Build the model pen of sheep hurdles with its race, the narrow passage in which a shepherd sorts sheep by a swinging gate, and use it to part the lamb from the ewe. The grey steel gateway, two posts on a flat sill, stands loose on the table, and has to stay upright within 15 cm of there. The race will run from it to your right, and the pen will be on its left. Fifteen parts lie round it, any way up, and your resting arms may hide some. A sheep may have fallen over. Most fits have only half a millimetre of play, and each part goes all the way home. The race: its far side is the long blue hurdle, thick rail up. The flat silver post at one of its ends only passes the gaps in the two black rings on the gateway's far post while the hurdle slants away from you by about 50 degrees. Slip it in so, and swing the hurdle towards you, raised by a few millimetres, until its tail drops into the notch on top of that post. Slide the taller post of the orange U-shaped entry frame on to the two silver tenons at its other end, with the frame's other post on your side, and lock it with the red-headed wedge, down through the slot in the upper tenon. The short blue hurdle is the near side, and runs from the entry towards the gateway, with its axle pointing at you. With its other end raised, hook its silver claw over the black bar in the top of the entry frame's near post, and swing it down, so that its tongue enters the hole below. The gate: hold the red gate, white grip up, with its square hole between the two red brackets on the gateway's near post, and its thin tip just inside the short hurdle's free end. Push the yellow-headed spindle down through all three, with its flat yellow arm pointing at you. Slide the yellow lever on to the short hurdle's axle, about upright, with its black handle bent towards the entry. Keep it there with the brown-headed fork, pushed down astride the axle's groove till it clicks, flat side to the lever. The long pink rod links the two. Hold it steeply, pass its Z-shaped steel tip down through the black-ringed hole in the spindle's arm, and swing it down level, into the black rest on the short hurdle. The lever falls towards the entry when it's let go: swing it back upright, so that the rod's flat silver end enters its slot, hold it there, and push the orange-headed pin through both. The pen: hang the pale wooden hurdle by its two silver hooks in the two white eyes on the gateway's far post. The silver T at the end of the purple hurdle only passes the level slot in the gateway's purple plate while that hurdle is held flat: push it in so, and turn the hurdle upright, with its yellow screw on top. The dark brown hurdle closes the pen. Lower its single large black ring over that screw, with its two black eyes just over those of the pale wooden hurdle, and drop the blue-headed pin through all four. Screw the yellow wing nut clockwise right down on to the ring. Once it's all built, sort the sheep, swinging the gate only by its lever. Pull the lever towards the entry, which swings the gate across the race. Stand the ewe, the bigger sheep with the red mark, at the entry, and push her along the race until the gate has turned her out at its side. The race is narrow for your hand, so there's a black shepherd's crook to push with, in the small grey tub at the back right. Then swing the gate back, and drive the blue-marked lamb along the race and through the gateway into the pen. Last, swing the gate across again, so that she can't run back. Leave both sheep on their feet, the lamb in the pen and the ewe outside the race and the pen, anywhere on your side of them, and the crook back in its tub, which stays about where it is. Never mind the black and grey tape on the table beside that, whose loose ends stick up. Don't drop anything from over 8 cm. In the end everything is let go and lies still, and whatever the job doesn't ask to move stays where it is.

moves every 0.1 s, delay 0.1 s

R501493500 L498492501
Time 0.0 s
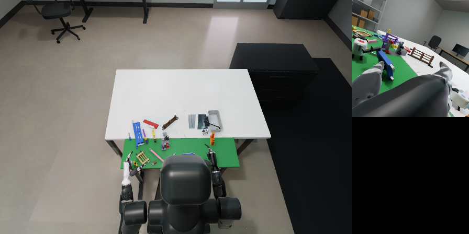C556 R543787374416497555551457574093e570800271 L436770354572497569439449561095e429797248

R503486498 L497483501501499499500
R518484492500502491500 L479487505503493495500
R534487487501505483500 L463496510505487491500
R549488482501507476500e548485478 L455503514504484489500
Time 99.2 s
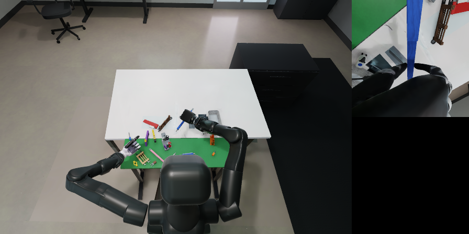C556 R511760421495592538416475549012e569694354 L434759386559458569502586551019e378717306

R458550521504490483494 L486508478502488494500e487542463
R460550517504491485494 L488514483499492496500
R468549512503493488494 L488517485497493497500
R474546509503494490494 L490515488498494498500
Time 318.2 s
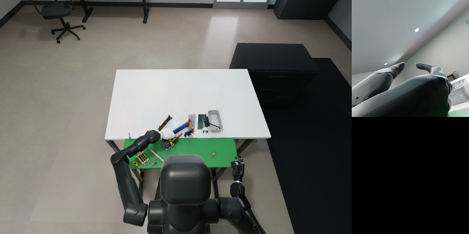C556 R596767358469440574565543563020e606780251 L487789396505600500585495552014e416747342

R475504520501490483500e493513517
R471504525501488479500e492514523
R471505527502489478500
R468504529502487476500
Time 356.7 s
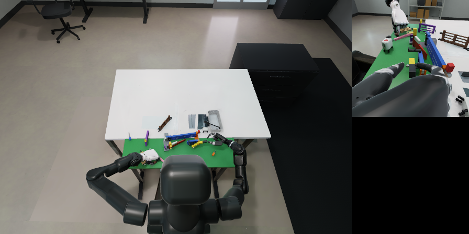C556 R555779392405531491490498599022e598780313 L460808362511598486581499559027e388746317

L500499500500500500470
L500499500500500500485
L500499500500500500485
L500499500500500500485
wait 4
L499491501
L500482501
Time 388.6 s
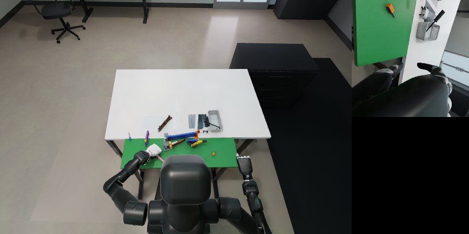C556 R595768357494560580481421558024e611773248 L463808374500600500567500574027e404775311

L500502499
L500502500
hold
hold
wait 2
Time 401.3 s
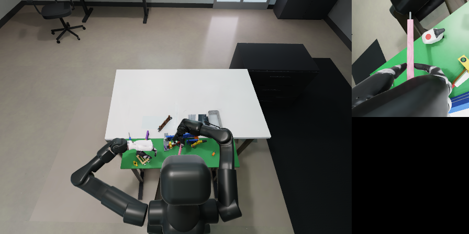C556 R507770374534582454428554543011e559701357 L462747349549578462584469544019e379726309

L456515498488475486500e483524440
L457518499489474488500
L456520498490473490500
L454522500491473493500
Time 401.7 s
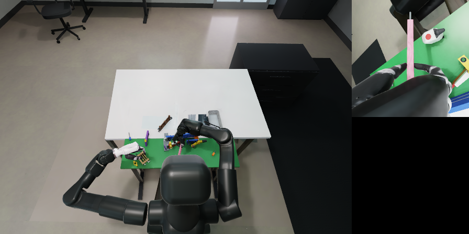C556 R507770374534582454428554543011e559701357 L447749350574562475557459571019e373733288

L453524502491472495500
L451529506492471498500
L450532508494471501500e500502462
L456533510495476504500e503519471
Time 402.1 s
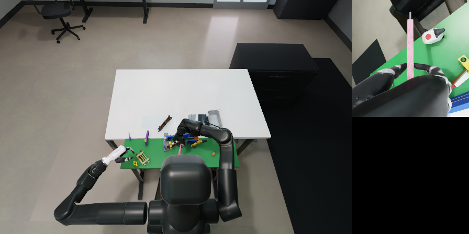C556 R507770374534582454428554543011e559701357 L430755354584555503523460589019e371731273

L464533512496480502500
L474531512498485502500
L481525513500489502500
L491514508500495501500e504519499
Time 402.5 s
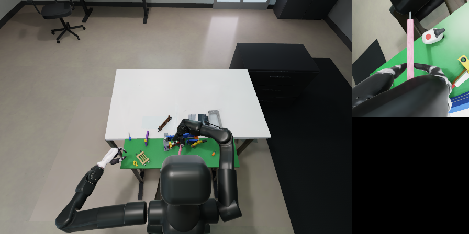C556 R507770374534582454428554543011e559701357 L418765359578559520503464593019e372737266

L497505503e503513499
hold
hold
hold
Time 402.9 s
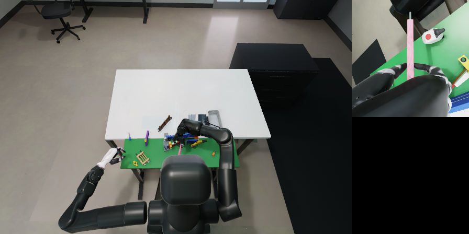C556 R507770374534582454428554543011e559701357 L415768361577559524498464593019e374742266

hold
R498497505504498501494
R496494509509496502494
R494491512512494503494
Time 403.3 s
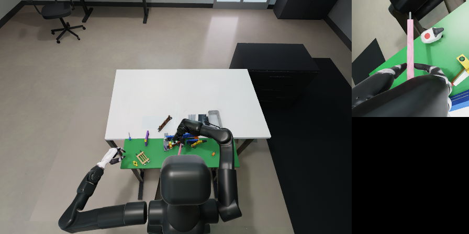C556 R506770375534583455427553543011e559701357 L415768361577559524498464593019e374742266

R493489512514494504494
R491485516517492505494
R489482518520490505494
R487480520522490506494
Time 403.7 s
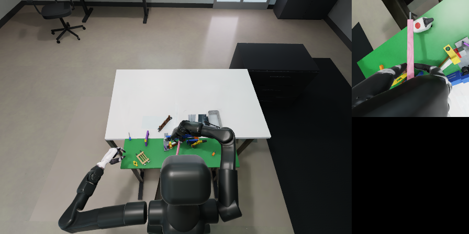C556 R503766381532592479419539545011e561697356 L415768361577559524498464593019e374742266

R487480520523490507494
R488481520523489507494
R489482519523489506494
R490484517520491505494
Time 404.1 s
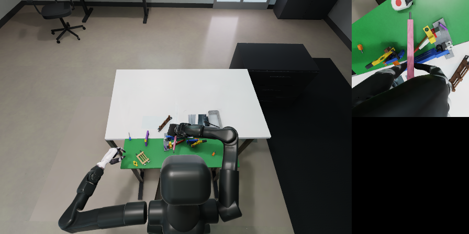C556 R497759389523596514410516541011e563693355 L415768361577559524498464593019e374742266

R491487515517492504494
R493495511513494503494
R495502506509495503494
R497510501504497501494e504517505
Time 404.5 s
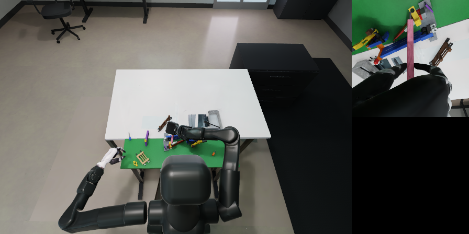C556 R493755395515592538406502533011e565693354 L415768361577559524498464593019e374742266

R500516499e504521506
R500514498
R500508498
hold
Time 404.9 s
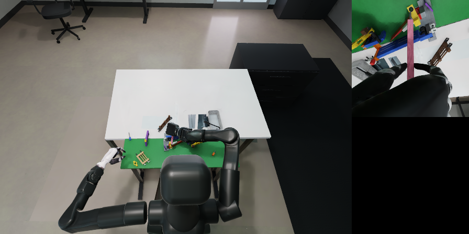C556 R494759395514591540405501532011e566698356 L415768361577559524498464593019e374742266

hold
hold
hold
hold
hold
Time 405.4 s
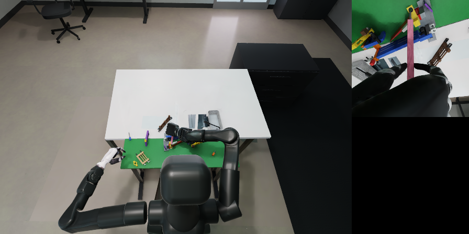C556 R493759395514591540405500532011e566698356 L415768361577559524498464593019e374742266

R501502499
R501505499500501500494
R501507498
R501507498500501499494
R501505498e502511502
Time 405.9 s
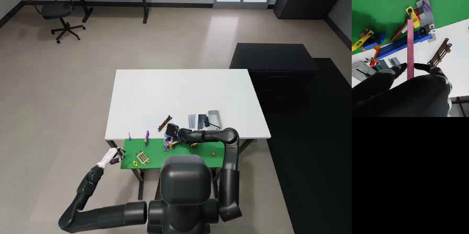C556 R493760394514591540405500533011e566699356 L415768361577559524498464593019e374742266

R501503499e503510502
R500503499
R501503499
hold
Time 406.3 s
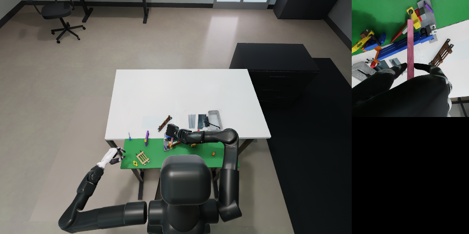C556 R494761394515590540406500533011e566702357 L415768361577559524498464593019e374742266

hold
hold
R498498500
R496497500500499501494
R496498500
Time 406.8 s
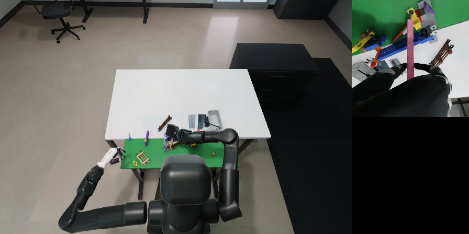C556 R493761394515591540406501533011e567702357 L415768361577559524498464593019e374742266

R498499501e502505501
Re502505501
hold
hold
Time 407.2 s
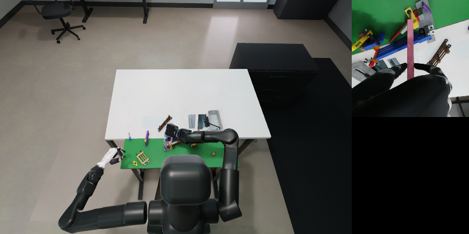C556 R493760394513591540405500532011e567703357 L415768361577559524498464593019e374742266

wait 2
R502501500
R504502500500502500494
R504502501
R502501500e503506501
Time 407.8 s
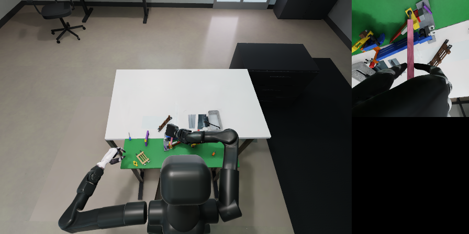C556 R493761394514591540406500533011e567703357 L415768361577559524498464593019e374742266

Re502506501
hold
hold
hold
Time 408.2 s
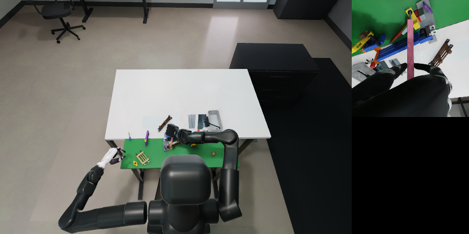C556 R493761394514591540406500534011e567705357 L415768361577559524498464593019e374742266

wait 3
R500501500
R500502500
R499503500
R499503499e501513502
R499503499e502516502
R498506497
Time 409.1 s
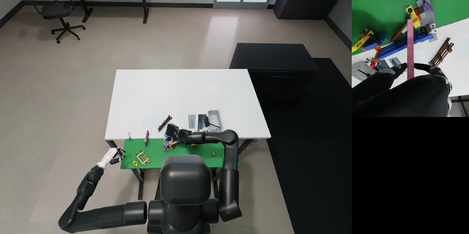C556 R494761395515590541406500534011e568706357 L415768361577559524498464593019e374742266

R499506497
R498504498
R499503499e502515501
R499504499e502519501
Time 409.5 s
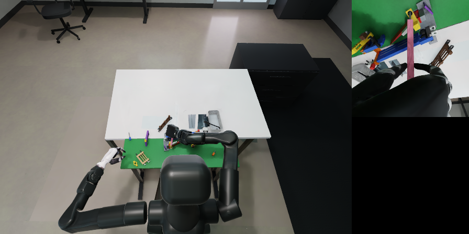C556 R493763394514591540406500534011e568709358 L415768361577559524498464593019e374742266

R498505498
R499505498
R499502499
hold
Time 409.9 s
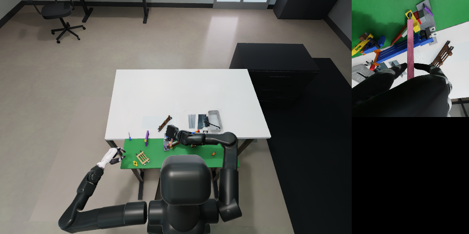C556 R493764394514591540406500534011e569714358 L415768361577559524498464593019e374742266

hold
R501501502498501501494
R503502505495502502494
R505503506494503503494
R505504506494503503494e505514500
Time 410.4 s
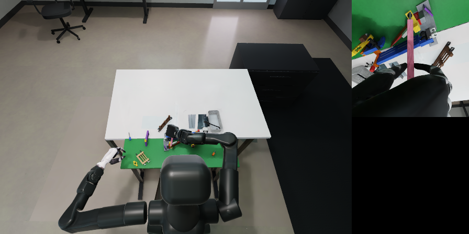C556 R493764394514592537406500535011e569714358 L415768361577559524498464593019e374742266

R505504505494503503494e505515500
R505506504493504503494
R505506504493504503494
R505505504493504502494
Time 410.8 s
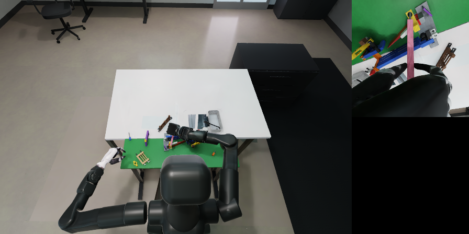C556 R494765397511595529408499539011e570719358 L415768361577559524498464593019e374742266

R506505504494505502494
R507505503495506503494
R508505502495507503494
R508505502494507503494
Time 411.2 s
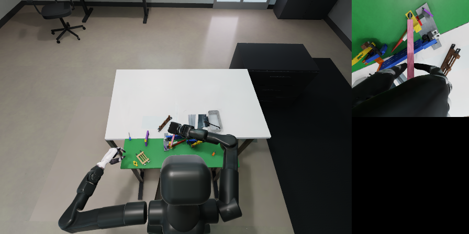C556 R496767398510597521410500544011e571720358 L415768361577559524498464593019e374742266

R507504503494506503494e504513499
R507504503495506503494e504515498
R506506501495506504494
R506507500495505503494
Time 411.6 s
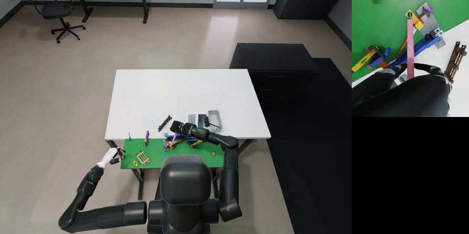C556 R499767399508599515414499551011e572724357 L415768361577559524498464593019e374742266

R507506501495505503494
R507505501494505503494
R507505501494505503494
R507505501494505503494
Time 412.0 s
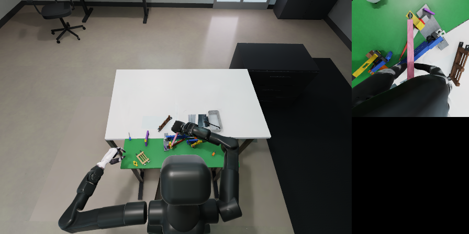C556 R501770399505600507417500556011e574727357 L415768361577559524498464593019e374742266

R507506500494504503494e505512498
R507506499494504503494e505512497
R506506498495503504494
R505505498496503504494
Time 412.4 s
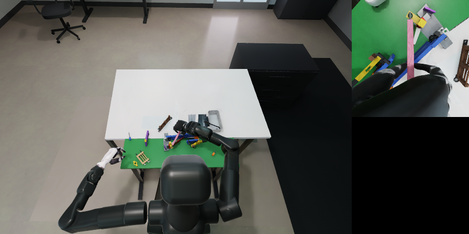C556 R503771400501600501421500561011e576730356 L415768361577559524498464593019e374742266

R506506497496503504494
R506506497496504504494
R506506496495503504494
R506506495495503504494
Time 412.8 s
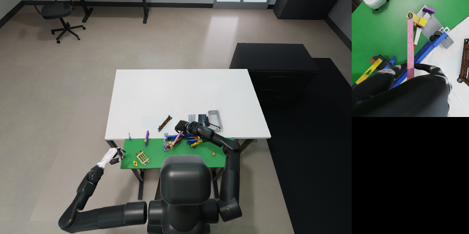C556 R505772400496600498423499564011e578732355 L415768361577559524498464593020e374742266

R507506495495503504494
R506507495495502504494e506513495
R506507494494502503494e505514495
R506508494494502503494
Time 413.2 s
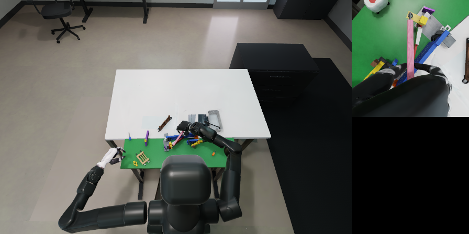C556 R508774400491599493426498568011e580735354 L415768361577559524498464593020e374742266

R506507494495502503494
R506507493495502503494
R505507493495502503494
R505508493495502503494
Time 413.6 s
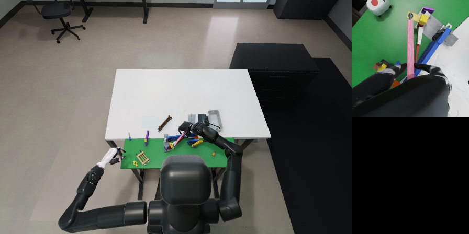C556 R510775399486598488429498570011e582738353 L415768361577559524498464593020e374742266

R505508493494502503494
R505508492494503503494
R505508492495503503494e505513494
R505507492495502503494e505514493
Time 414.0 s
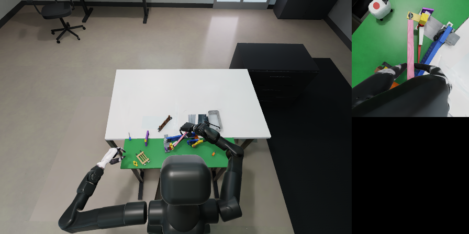C556 R511777398482597484431499573011e584740351 L415768361577559524498464593020e374742266

R505508491495502504494
R504508492496502504494
R504508491496502503494
R504508491495502503494
